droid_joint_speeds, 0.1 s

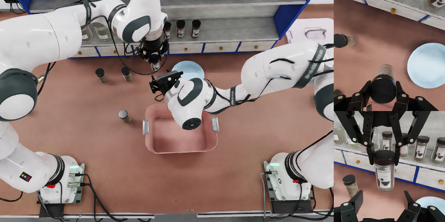R joints 30 25 36 -120 -116 131 132, 410 56 190, 83 34 -45, 38 -93 0, 72. L joints -31 20 -14 -100 4 120 -65, 470 81 229, -1 -2 -100, 31 -95 2, 45. Camera -88 27 1045, 35 0 -94, -1 -100 -1

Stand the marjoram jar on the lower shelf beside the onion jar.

[0.00, 0.00, 0.00, 0.00, 0.00, 0.00, 0.00, 0.19, -0.01, 0.02, 0.00, 0.03, 0.01, -0.04, 0.01, 0.95]
